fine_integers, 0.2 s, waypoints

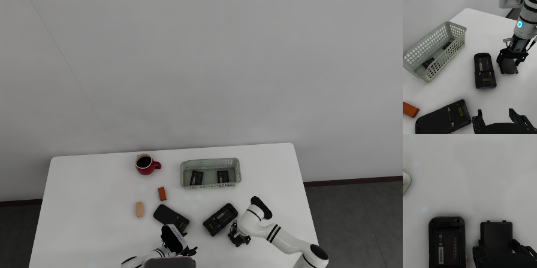R 279 -186 17, 1 0 -100, -81 -59 -1, 60. L 243 26 101, 34 -46 -82, -81 -59 0, 61. Camera 71 -19 1275, 49 -1 -87, -3 -100 0
27933,-18561,1733,-27988,14146,-98,5961,24288,2611,10068,24632,-12459,7848,6059

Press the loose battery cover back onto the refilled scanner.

27893,-18694,1532,-27992,14174,-80,4638,24295,2600,10074,24635,-12450,7854,6198
